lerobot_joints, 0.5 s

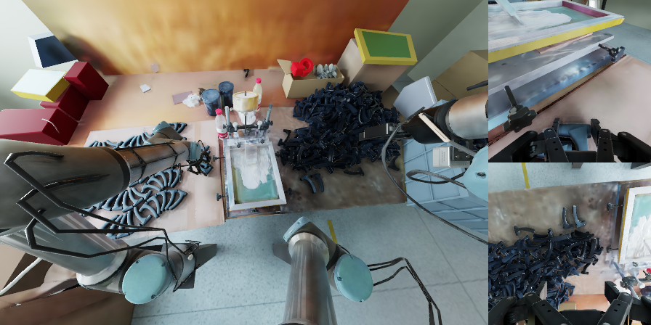R joints 45 -126 111 -95 -71 -42, 374 -368 411, 46 1 -89, -1 100 1, 88. L joints 83 -67 117 -119 -128 -58, 429 219 28, -36 -58 -73, -85 52 1, 51. Camera 109 30 747, 46 -1 -89, 0 -100 1
{"right_j1.pos": 45.4, "right_j2.pos": -125.8, "right_j3.pos": 110.8, "right_j4.pos": -94.6, "right_j5.pos": -71.2, "right_j6.pos": -41.8, "right_grip.pos": 100, "left_j1.pos": 82.8, "left_j2.pos": -66.9, "left_j3.pos": 116.9, "left_j4.pos": -118.8, "left_j5.pos": -128.4, "left_j6.pos": -58.4, "left_grip.pos": 58}

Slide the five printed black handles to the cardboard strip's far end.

{"right_j1.pos": 45.4, "right_j2.pos": -125.8, "right_j3.pos": 110.8, "right_j4.pos": -94.6, "right_j5.pos": -71.2, "right_j6.pos": -41.8, "right_grip.pos": 100, "left_j1.pos": 84.3, "left_j2.pos": -63.0, "left_j3.pos": 109.8, "left_j4.pos": -114.8, "left_j5.pos": -127.9, "left_j6.pos": -56.6, "left_grip.pos": 46}
